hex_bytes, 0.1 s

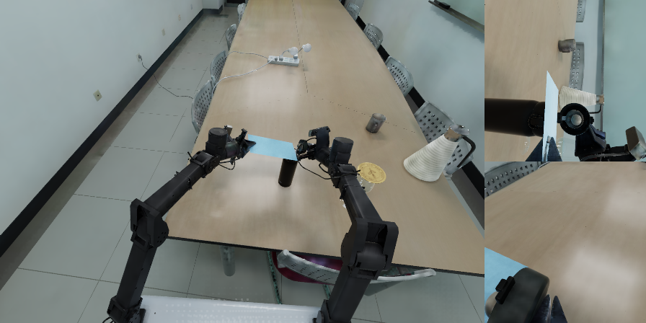R 273 613 635, -30 34 89, 95 0 32, 0. L 49 593 619, 77 26 58, 31 -95 2, 1. Camera 860, 1 75 66, 100 -1 0

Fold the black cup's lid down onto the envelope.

82979680B7EA78C7FAFFF800800800800800800FFF
